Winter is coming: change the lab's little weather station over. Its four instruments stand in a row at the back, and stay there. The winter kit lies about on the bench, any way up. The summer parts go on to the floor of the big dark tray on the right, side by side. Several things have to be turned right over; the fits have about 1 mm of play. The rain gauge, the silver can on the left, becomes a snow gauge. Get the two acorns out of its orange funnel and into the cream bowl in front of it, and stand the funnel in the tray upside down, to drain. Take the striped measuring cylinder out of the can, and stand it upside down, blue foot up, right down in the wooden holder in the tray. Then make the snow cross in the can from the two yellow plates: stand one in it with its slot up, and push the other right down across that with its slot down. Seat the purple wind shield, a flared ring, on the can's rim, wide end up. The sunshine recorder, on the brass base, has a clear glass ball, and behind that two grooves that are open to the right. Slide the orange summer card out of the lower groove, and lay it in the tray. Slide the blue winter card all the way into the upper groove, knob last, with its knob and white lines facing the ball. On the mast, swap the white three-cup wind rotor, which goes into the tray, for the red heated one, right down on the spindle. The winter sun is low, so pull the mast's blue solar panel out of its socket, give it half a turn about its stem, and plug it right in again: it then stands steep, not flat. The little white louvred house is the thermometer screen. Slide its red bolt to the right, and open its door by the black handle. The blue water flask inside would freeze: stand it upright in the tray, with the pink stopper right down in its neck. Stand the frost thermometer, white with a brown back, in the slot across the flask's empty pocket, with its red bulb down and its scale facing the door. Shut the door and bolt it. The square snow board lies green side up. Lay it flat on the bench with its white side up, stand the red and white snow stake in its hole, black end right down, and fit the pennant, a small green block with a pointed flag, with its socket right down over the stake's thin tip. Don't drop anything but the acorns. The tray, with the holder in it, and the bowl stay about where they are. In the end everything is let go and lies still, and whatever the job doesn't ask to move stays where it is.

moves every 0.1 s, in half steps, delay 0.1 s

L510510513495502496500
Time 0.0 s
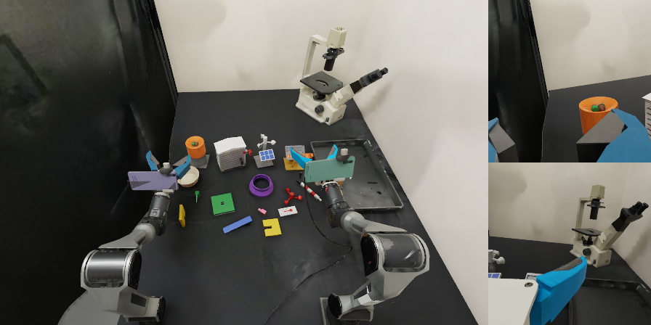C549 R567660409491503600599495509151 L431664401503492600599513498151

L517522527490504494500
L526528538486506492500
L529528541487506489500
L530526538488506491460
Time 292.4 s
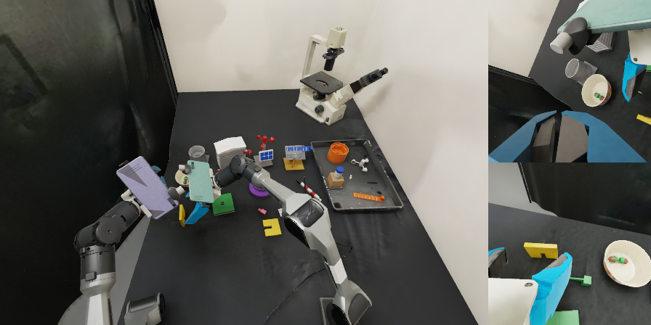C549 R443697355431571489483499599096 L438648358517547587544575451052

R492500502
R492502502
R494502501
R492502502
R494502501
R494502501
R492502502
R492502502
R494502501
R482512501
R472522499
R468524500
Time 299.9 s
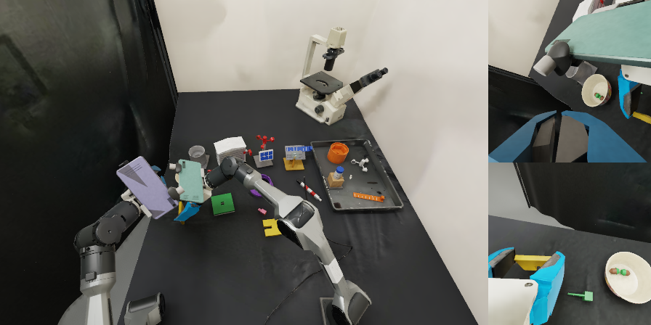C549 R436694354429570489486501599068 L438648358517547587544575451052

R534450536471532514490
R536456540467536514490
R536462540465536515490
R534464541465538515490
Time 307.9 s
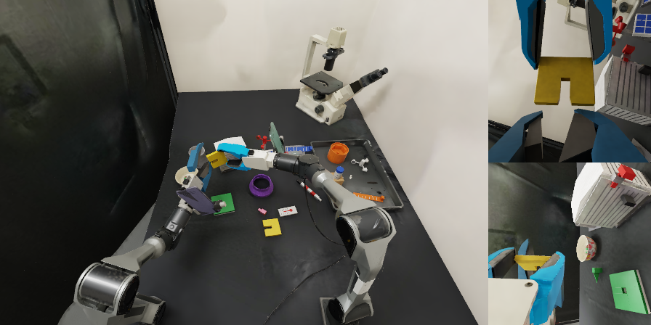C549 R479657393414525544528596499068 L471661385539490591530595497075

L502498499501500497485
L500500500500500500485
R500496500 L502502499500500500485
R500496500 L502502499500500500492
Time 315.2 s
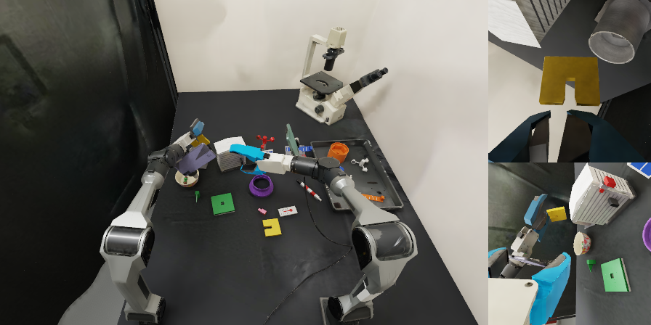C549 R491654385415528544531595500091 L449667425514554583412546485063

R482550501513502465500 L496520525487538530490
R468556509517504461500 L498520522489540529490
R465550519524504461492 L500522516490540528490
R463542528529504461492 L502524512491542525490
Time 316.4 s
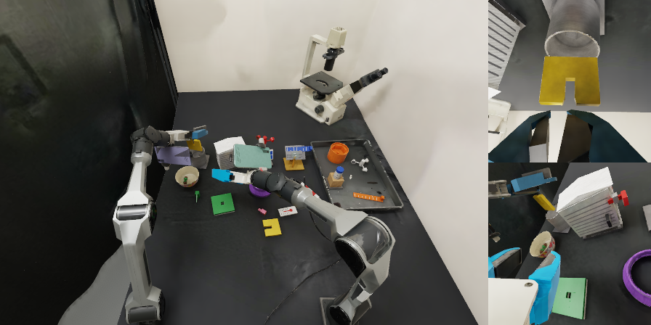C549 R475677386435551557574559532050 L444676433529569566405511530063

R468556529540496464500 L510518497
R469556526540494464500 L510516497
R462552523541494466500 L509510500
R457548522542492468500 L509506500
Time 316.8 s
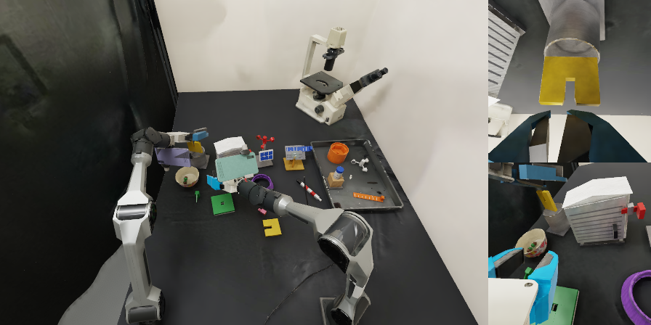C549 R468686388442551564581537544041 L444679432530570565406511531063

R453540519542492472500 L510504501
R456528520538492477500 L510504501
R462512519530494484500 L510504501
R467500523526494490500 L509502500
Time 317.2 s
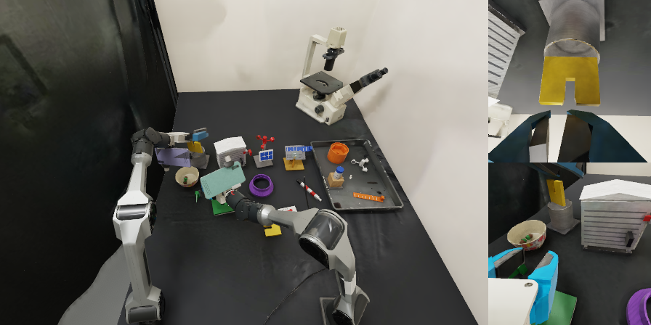C549 R461698389446548570583514555041 L444679432530570565406511531063

R471494525522496495500 L509504500
R472492524520496496500 L510504501
R474492519517498497500 L510504501
R475490516515498498500 L509504500
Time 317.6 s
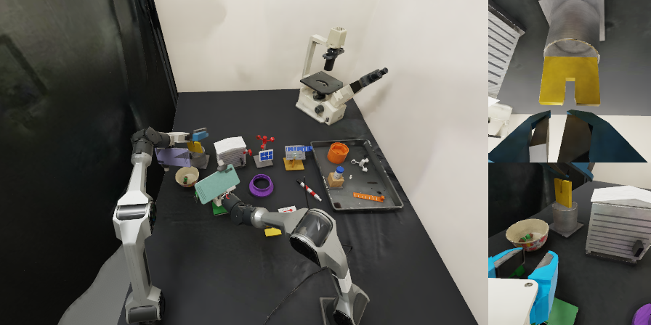C549 R458700391446545571581506558041 L443679432530570565406511531063

R481488515512500498500 L510504501
R483486519512500498500 L510504501
R484488520511500499500 L510504501
R488490523512500500500 L509504500
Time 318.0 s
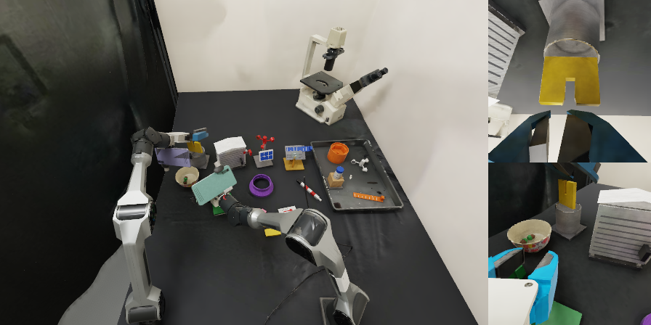C549 R455701391446544572581504559041 L443679432530570565406511531063

R490490519510500501500 L510504501
R493488516509500500500 L509504500
R494484515509502500500 L507504501
R494482515510502501500 L507504501
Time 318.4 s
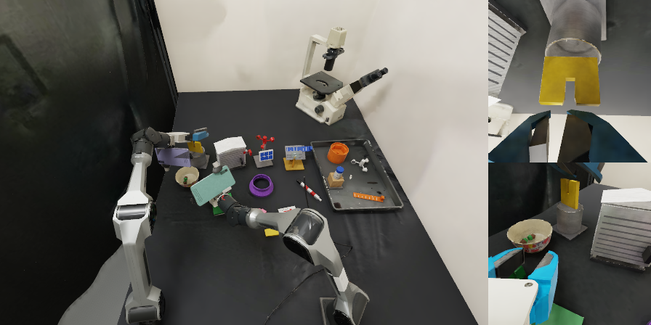C549 R453702392445543572580502560041 L444679432530570565406511532063

R497486515507502501500 L507504501
R497486515507502501500 L507504501
R498488513507502501500 L507504501
R497488511507502501500 L507504501
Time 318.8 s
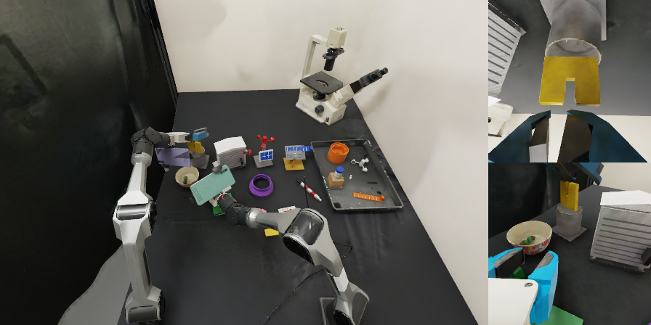C549 R453701393446543572580502559041 L444679432530570565406511532063

R498490513507502501500 L504502500
R498490513507502501500
R498490513507502501500
R498490513507502501500
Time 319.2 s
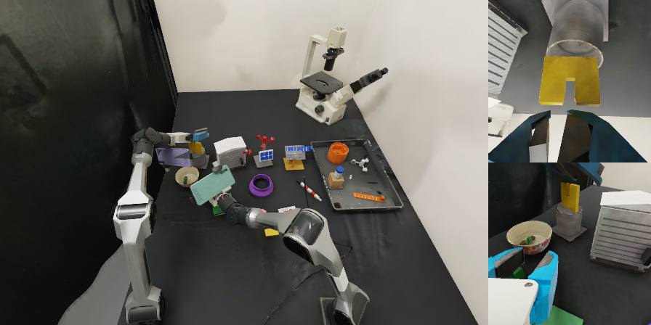C549 R453701393446543572580502559041 L444680432531570564406512532063

R498488513507502501500
R499488510507500501500
R496488509507500501500
R498488508
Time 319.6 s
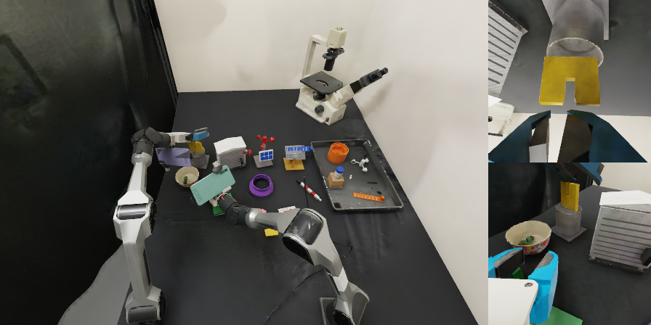C549 R453701393446542573581502559041 L445679433531570565406512532063

R498490508
R498490508
R498492508
R498492508
R498490508
R498490508
R498490508
R498490508
R498490508
R498492505
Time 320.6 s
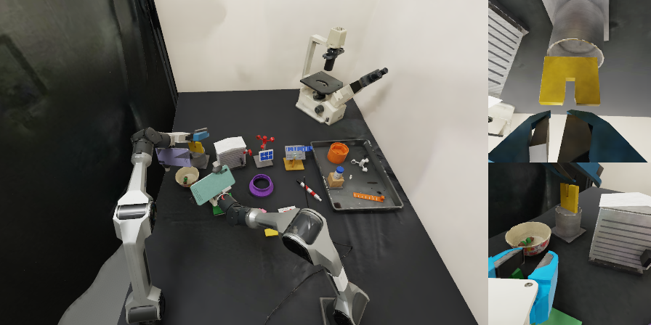C549 R453701393446542573581502559041 L445679432531570564406512532063

R497494504
R499496503
hold
hold
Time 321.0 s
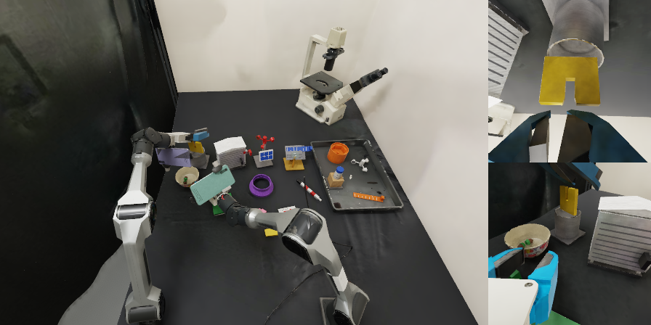C549 R453700394446540574581500559041 L445679432531570564406512532063

L501498502502500499490
L501496502
L500494504503500498490
L497494504504500495490
L497494504
L497496504
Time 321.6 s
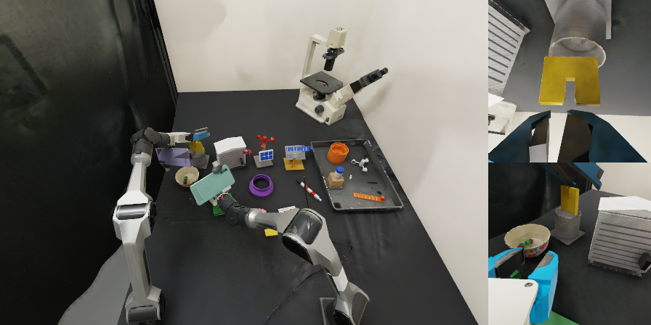C549 R453700394446540574581500559041 L445679432533569564407514533063

L497494504
L499494503
L499494503
L499494503
L498494501
L499494503
L499496503
L499494503
L499494503
L499494503
L499494503
L499494503
L498496501
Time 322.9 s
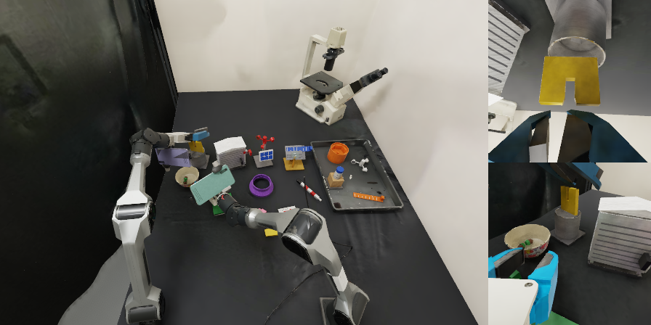C549 R453700394446540574581500559041 L445679433533568565407514533063

L500496500
L500496500
L502492499
L502492499
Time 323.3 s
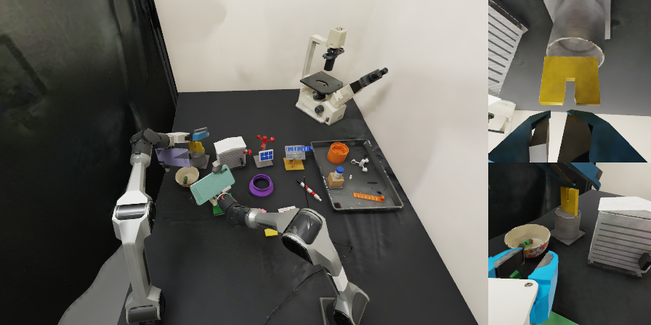C549 R453700394446540574581500559041 L444679433533568565407514533063

L502492499
L502492499
L502492499
L502494499
L502494499
L502494499
L502494499
L502496499
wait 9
L502502499
L500506500
L500508500
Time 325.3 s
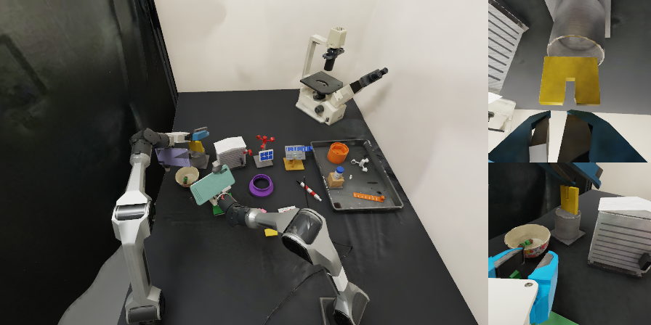C549 R453700394446540574581500559041 L444679433533568565407514533063

L500508500
L500504500
hold
L498500501
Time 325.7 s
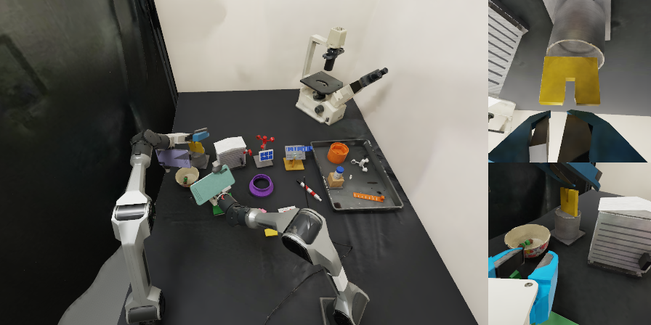C549 R453700394446540574581500559041 L444680433533568565407514533063

L497502502
L495502503
L493504504
L490504503
L489504504
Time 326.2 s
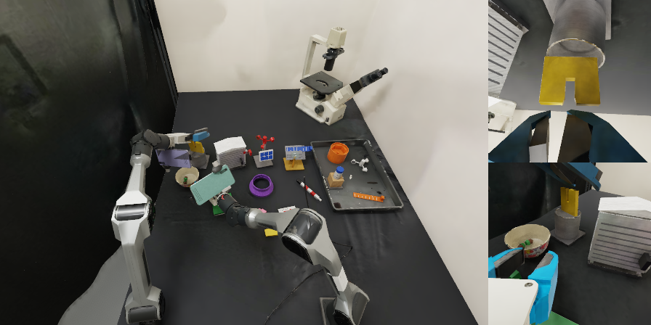C549 R453700394446540574581500559041 L445680433533568565407514533063

L489504504
L490506503
L497506502500502504490
L501508502502502508490
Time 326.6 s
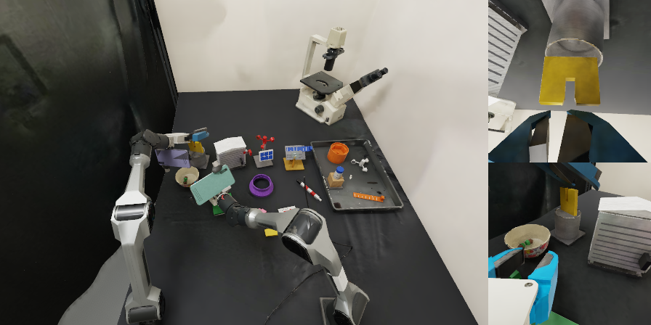C549 R453700394446540574581500559041 L444680433533568566407514533063

L504510503503500510490
L504512500504500511490
L503510498503500514490
L505510497503500514490
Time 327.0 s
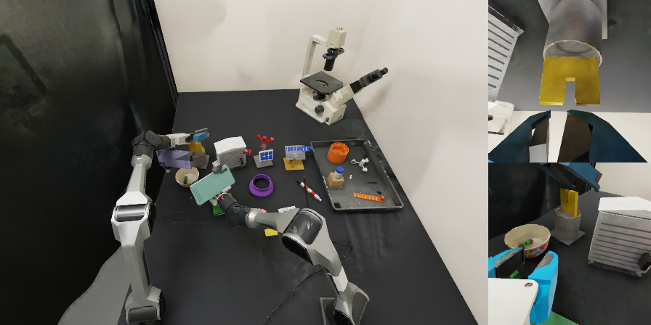C549 R453700394446540574581500559041 L444681433531568567406510533063

L505512497502502512490
L503514498500502509490
L503514498499502507490
L503512498
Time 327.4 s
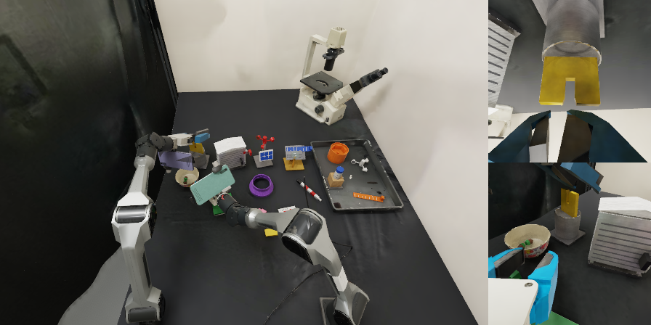C549 R453700394446540574581500559041 L445681433528568568406505533063

L501508497
L501506497
L501504497
L502504499
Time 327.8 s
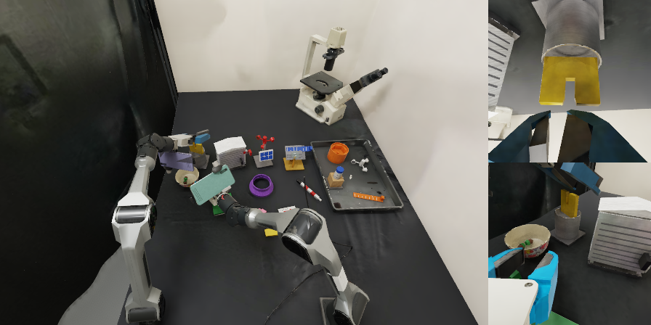C549 R453700394446540574581500559041 L445682433527568568406504533063

L502504499
L502504499
L502504499
L502504499
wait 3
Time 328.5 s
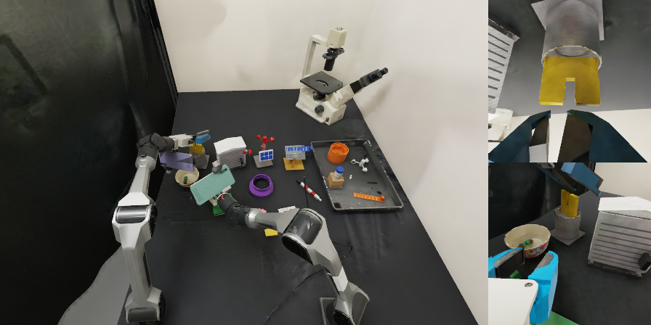C549 R453700394446540574581500559041 L445682433527568568406503534063

hold
hold
hold
hold
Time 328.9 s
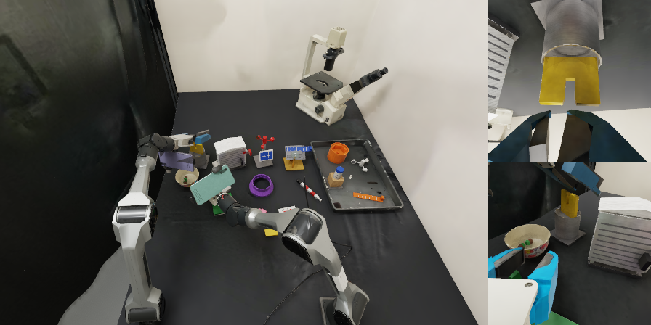C549 R453700394446540574581500559041 L445682433526568568406503534063

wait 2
L502512499
L502520499499498498490
L500528500
L500530500
L501516502503498498490
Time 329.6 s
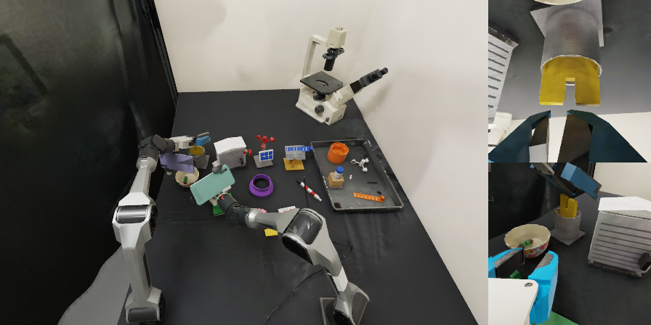C549 R453700394446540574581500559041 L445686432526569567406503534063

L502510503505496497490
L502504503505496497490
L502500503
L501500502
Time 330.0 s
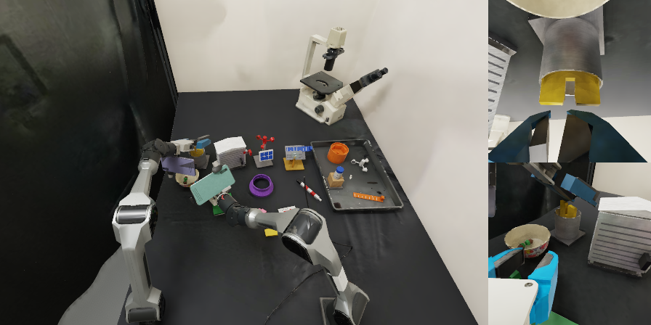C549 R453700394446540574581500559041 L445689432525569568405503532063

L501500502
L501502502
L501506502
L500506500
